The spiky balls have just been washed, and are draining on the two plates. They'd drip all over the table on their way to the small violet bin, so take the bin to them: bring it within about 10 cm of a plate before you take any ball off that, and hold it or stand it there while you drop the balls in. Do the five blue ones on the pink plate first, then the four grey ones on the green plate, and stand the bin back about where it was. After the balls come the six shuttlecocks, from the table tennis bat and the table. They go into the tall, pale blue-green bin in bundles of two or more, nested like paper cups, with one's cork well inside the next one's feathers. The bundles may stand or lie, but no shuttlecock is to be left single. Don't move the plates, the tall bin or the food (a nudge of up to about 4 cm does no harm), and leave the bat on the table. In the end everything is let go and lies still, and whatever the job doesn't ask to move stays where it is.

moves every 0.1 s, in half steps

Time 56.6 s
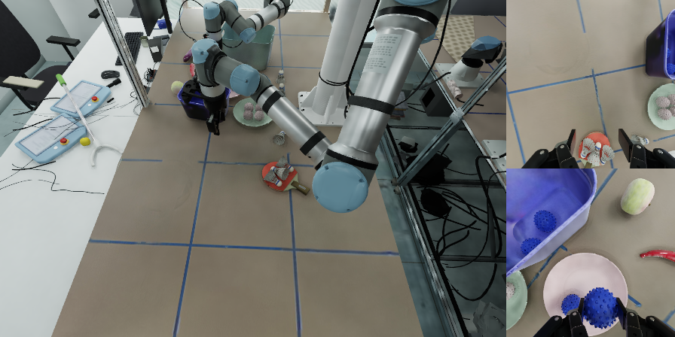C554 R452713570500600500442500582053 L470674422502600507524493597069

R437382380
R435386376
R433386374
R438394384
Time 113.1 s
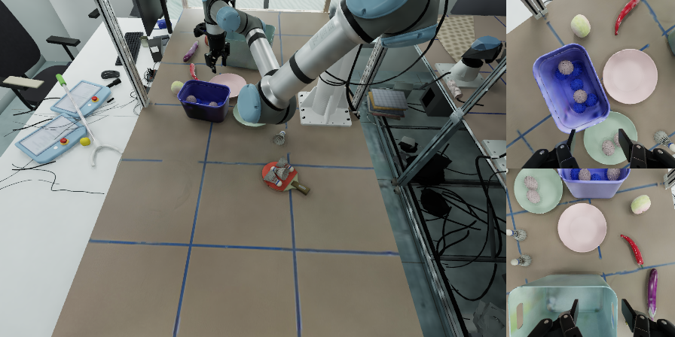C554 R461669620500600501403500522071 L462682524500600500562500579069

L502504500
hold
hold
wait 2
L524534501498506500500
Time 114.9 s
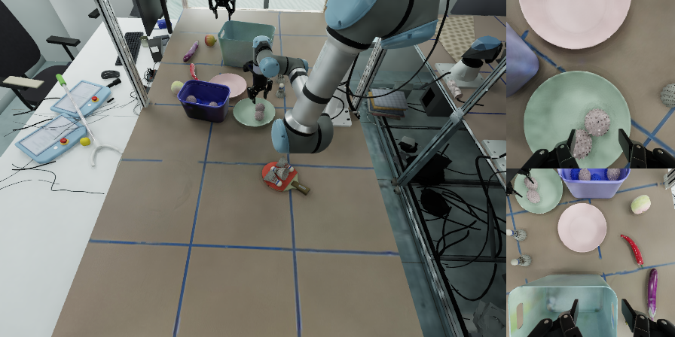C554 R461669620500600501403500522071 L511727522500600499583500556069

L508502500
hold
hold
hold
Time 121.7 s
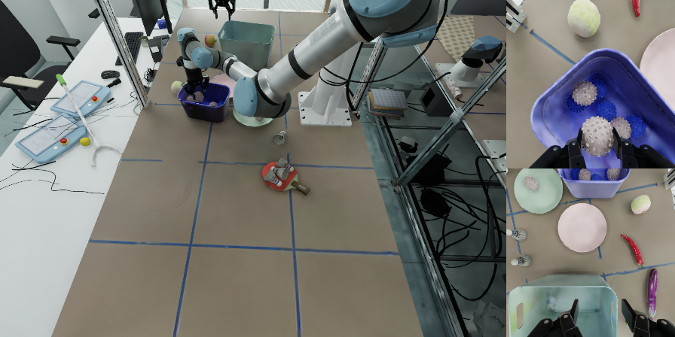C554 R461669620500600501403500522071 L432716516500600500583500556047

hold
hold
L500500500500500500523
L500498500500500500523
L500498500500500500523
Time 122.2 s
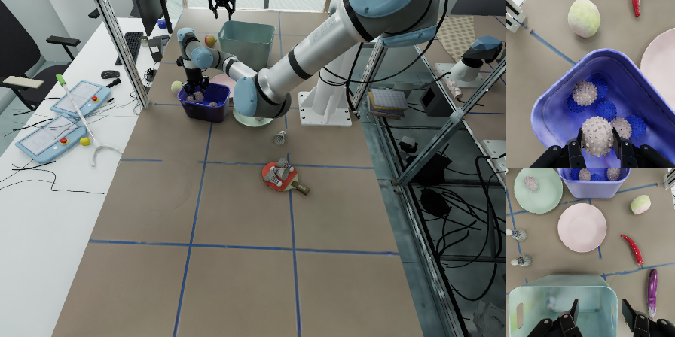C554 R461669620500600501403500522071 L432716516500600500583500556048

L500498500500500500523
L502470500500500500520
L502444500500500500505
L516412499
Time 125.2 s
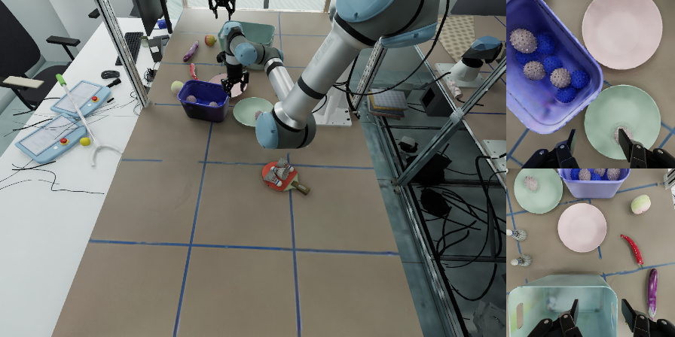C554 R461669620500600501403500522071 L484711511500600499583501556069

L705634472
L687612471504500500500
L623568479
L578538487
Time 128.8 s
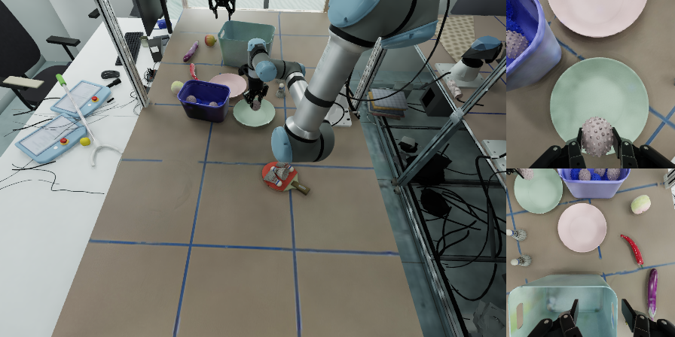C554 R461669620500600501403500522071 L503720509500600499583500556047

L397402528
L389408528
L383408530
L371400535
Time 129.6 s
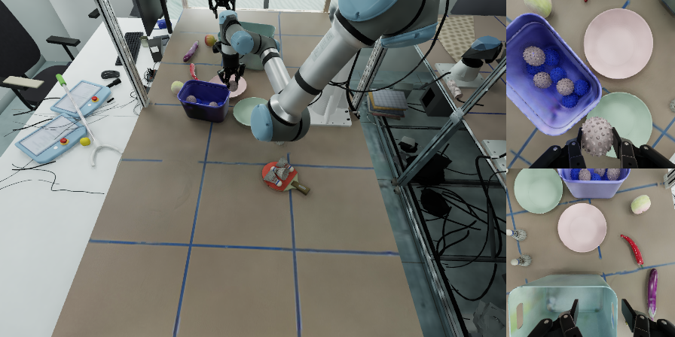C554 R461669620500600501403500522071 L475698517500600500583500556047

L464470507
L480482505
L490490500
L494494500
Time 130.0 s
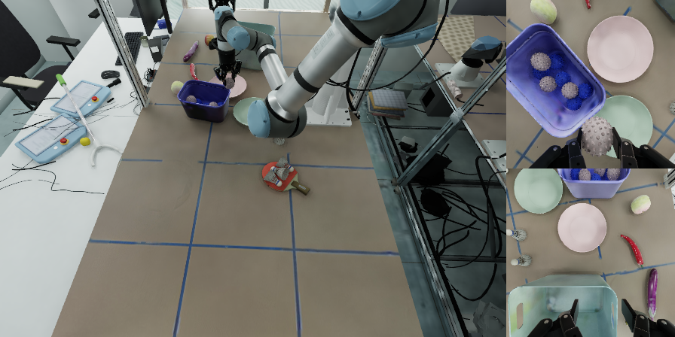C554 R461669620500600501403500522071 L472696518500600500583500556047

L496496500
hold
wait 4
L490510504
L459536518
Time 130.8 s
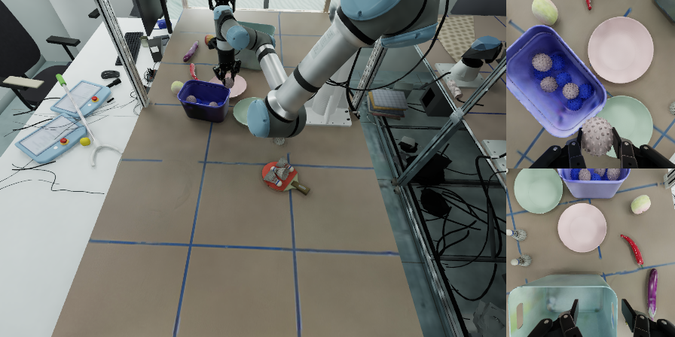C554 R461669620500600501403500522071 L471696518500600500583500556047

L417568533
L378598543
L354616544
L355616535
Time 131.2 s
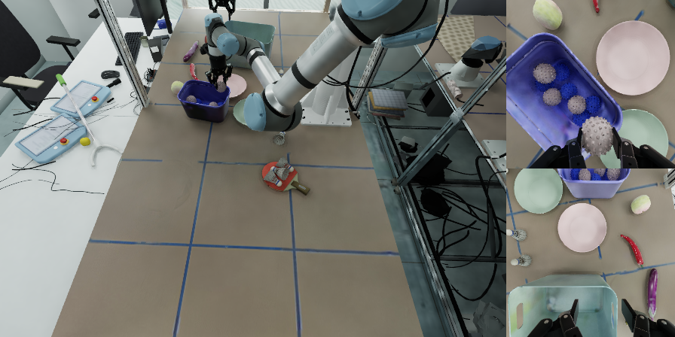C554 R461669620500600501403500522071 L459706522500600500583500556047

L379596525
L416566513
L450538506
L474520503
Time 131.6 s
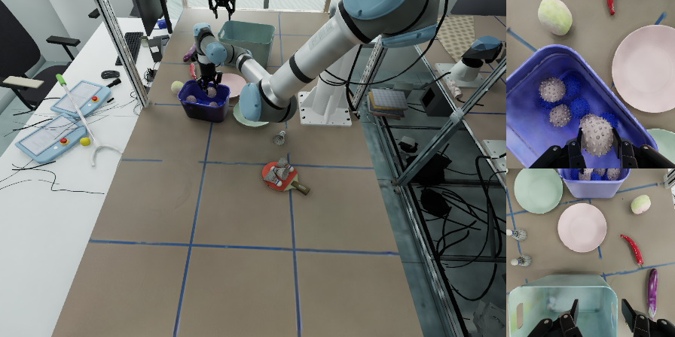C554 R461669620500600501403500522071 L447715524500600500583500556047

L488508502
L494502502
hold
hold
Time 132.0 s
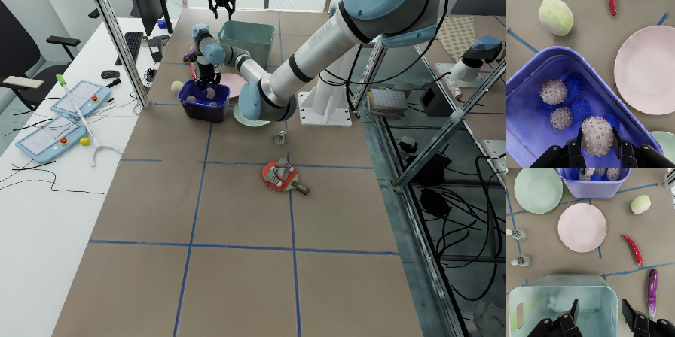C554 R461669620500600501403500522071 L446716525500600500583500556047

hold
hold
hold
L500500500500500500523
L500498500500500500523
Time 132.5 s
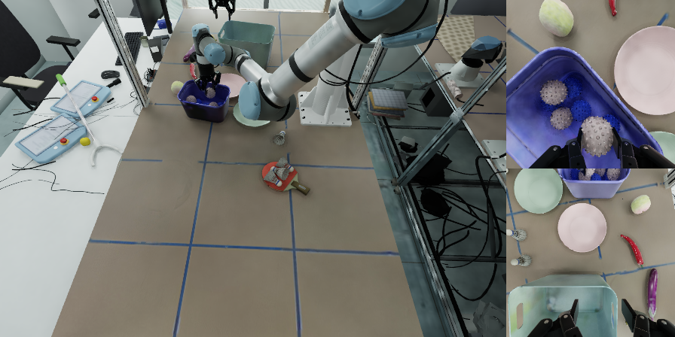C554 R461669620500600501403500522071 L446716525500600500583500556047

L500498500500500500523
L500498500500500500523
L498466494500496500520
L496436490500490500505
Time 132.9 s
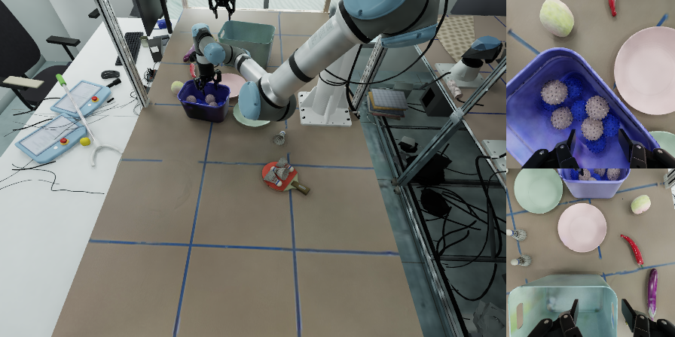C554 R461669620500600501403500522071 L446715525500600500583500556069

L487424472500476500500
L480422455500460500500
L476438447500456500500
L476454445500456500500
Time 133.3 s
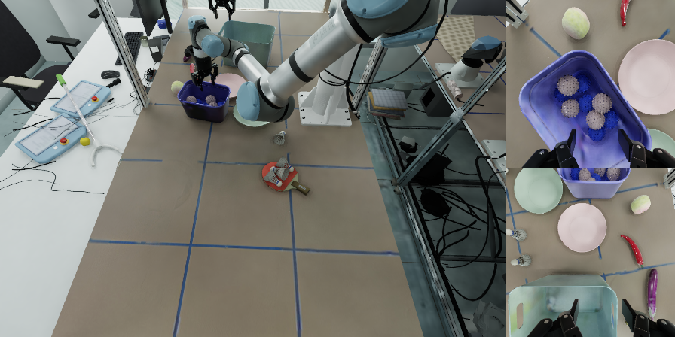C554 R461669620500600501403500522071 L444705521500600500575500566069

L478466449500458500500
L480476455500464500500
L480484455500464500500
L480492455500464500500
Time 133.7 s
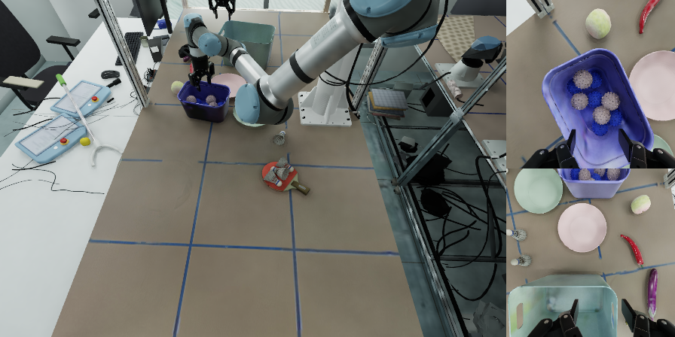C554 R461669620500600501403500522071 L441702516500600500563500577069

L480496455498464500500
L483500461498468498500
L485506463498470498500
L485510467500472498500
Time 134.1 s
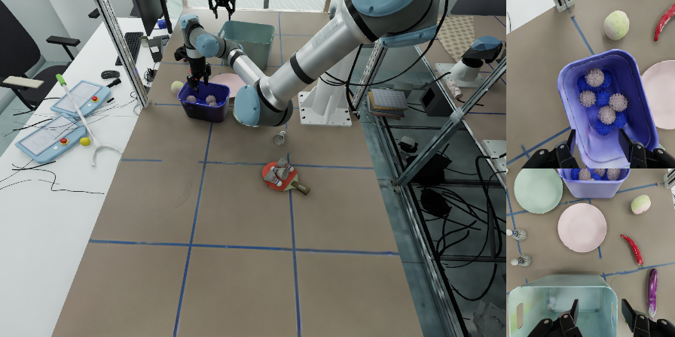C554 R461669620500600501403500522071 L439701511500600500552500585069

L487514466500474500500
L487516468500476500500
L489516470500478500500
L489516472500480500500
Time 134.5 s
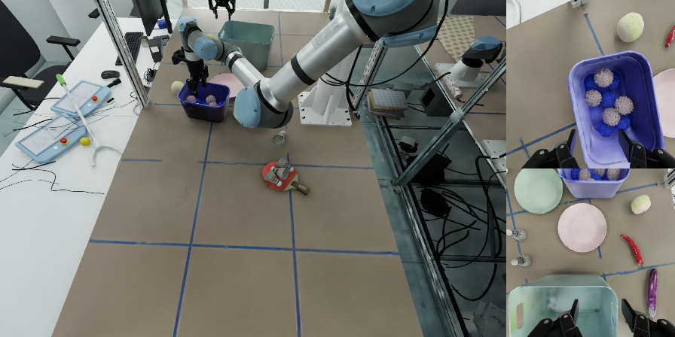C554 R461669620500600501403500522071 L438702508500600500543500590069

L491514478500482500500
L491514480500484500500
L493512480500486500500
L493512482500488500500
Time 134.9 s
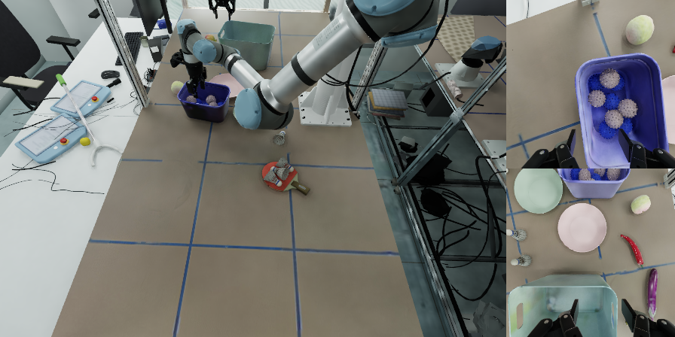C554 R461669620500600501403500522071 L437703506500600500537500593069

L493512482498488500500
L493512482498490500500
L493512484498490498500
L493512484500490500500
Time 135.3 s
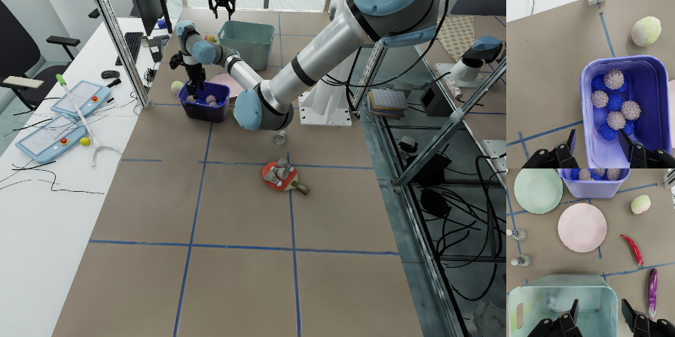C554 R461669620500600501403500522071 L436704505500600500533500594069

L495510486500492500500
L496510488500492500500
L496510488500492500500
L496510488500492500500
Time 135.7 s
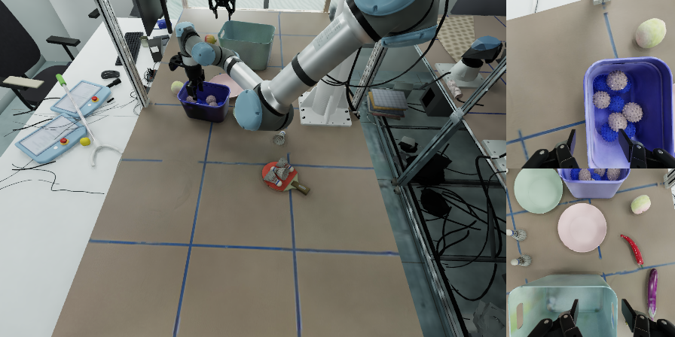C554 R461669620500600501403500522071 L435704504500600500530500595069

L496510488500494498500
L498510488500494498500
L498508488500494498500
L498508488498494500500
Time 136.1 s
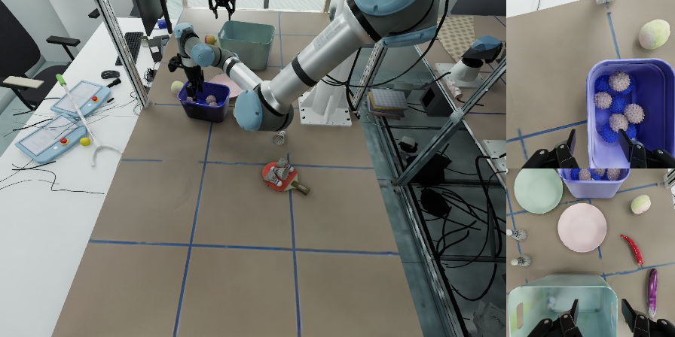C554 R461669620500600501403500522071 L435705503500600500528500596069

L496508488498494500500
L496510488498494500500
L496510488500494500500
L498508490
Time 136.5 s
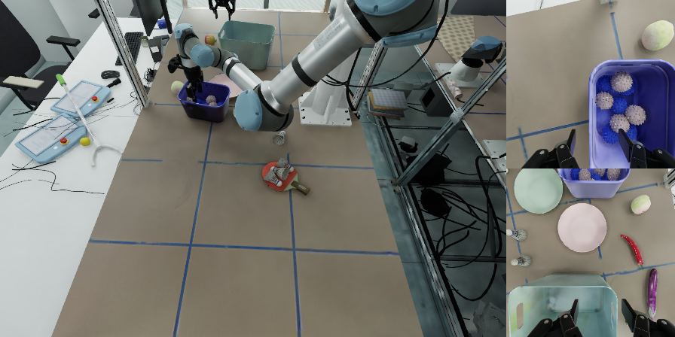C554 R461669620500600501403500522071 L435705502500600500526500597069

L498508490
L500506492
L500506494
L500504496
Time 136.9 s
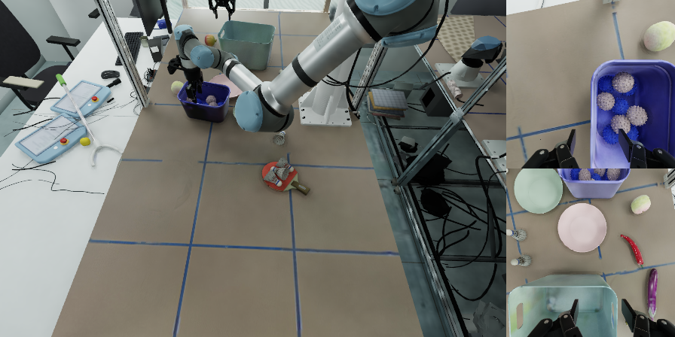C554 R461669620500600501403500522071 L434706501500600500525500597069

L500502496
hold
hold
hold
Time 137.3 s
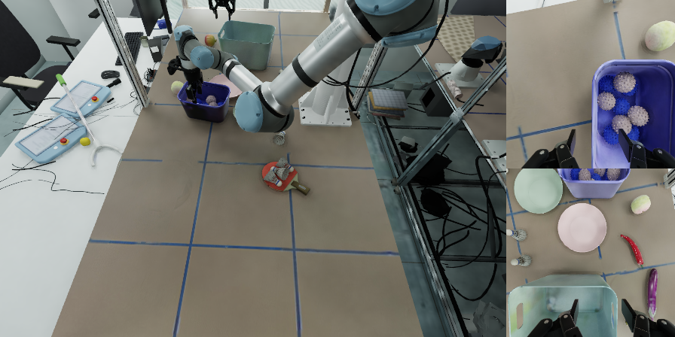C554 R461669620500600501403500522071 L434706501500600500525500597069

hold
hold
L500512502498500500486
L498524500498500500486
L498536500500500500486
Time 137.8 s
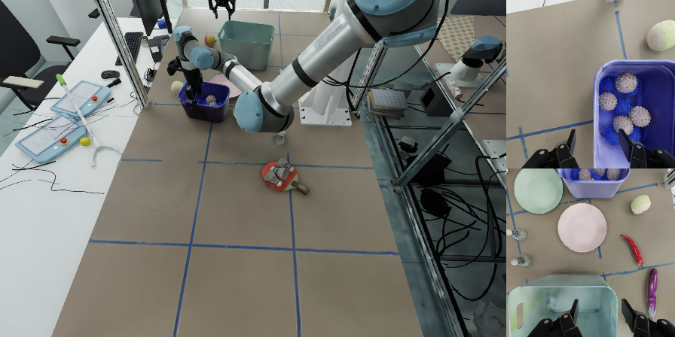C554 R461669620500600501403500522071 L434707500500600500524500597064

L500544504
L502548504
L500550502
L502552500
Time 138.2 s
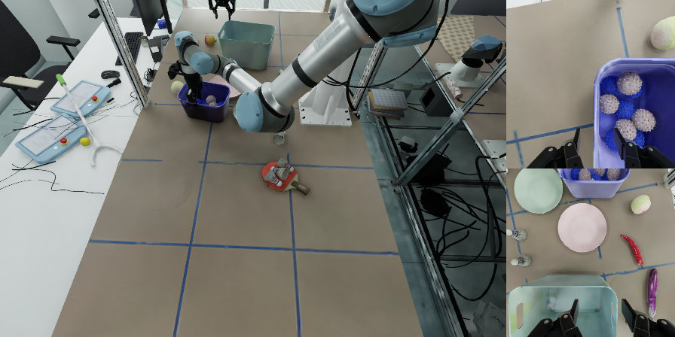C554 R461669620500600501403500522071 L434712500500600500524500597055

L502550500
L502538502500498500460
L502526502500498500460
L502516502500498500460
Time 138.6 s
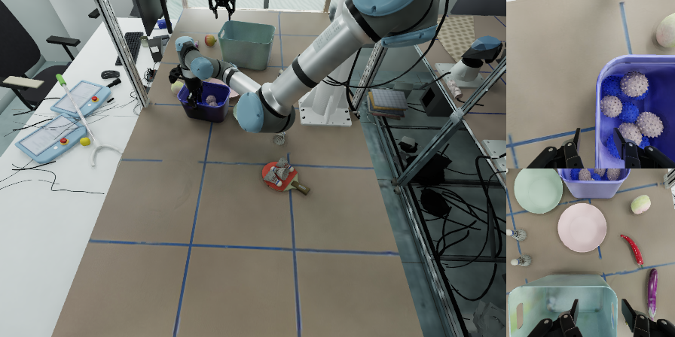C554 R461669620500600501403500522071 L433717500500600500524500597049

L504510502
L504506502500500500460
L504504502500500500472
L502502502498500500484
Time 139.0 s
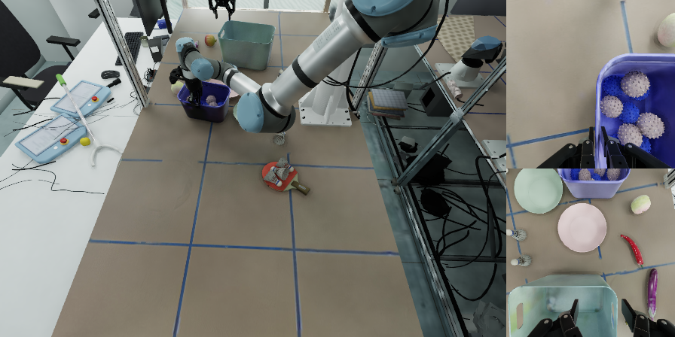C554 R461669620500600501403500522071 L434718500500600500524500597011

L502500502500500500484
L500500500498500500493
L500500498498500500493
L500500498498500500493
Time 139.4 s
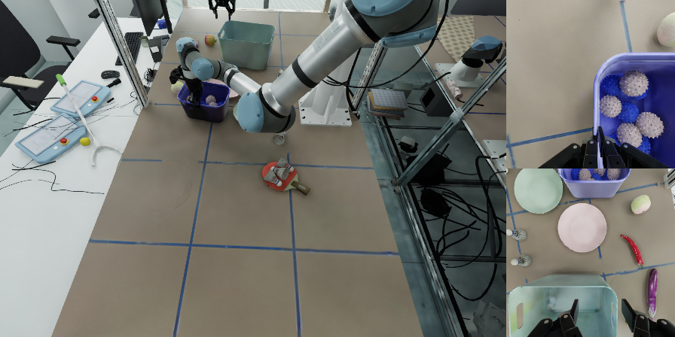C554 R461669620500600501403500522071 L434718501500600500524500597006

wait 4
L500472500510500496493
L500444500522500493493
L503410478528502493493
L500382452532500493494
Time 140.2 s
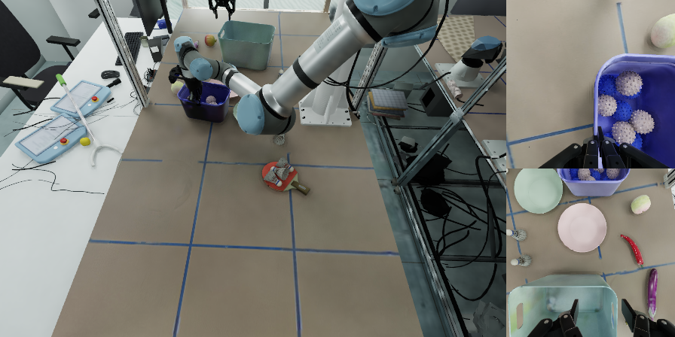C554 R461669620500600501403500522071 L435713500502600506523493597004

L501380428524502495495
L505386414516500497495
L503416428510500500495
L502442448
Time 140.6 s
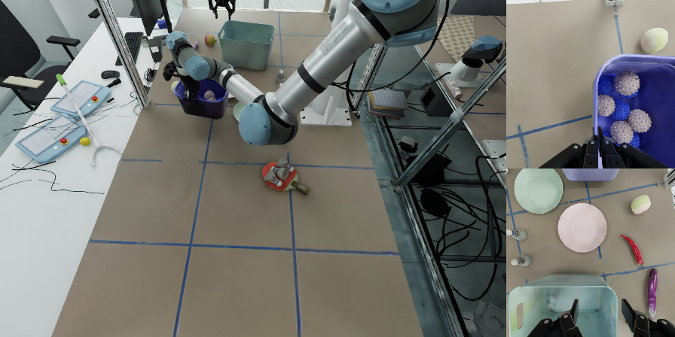C554 R461669620500600501403500522071 L435701491504599514523485596004

L501464470
L499478484
L498486492
L498490496
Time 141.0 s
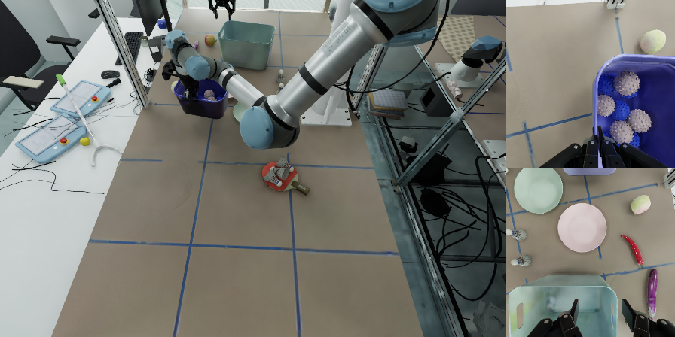C554 R461669620500600501403500522071 L435698489504599515523484596004

L496492496
L498494498
hold
hold
